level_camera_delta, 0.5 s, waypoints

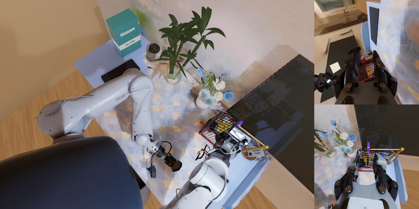R 313 637 120, 62 36 70, 75 0 -66, 40. L 109 888 -7, 76 32 -57, -15 93 33, 32. Camera 1020, 0 93 36, 100 0 0

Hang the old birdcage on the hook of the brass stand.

R474485476501500499501 L500500500500500500501
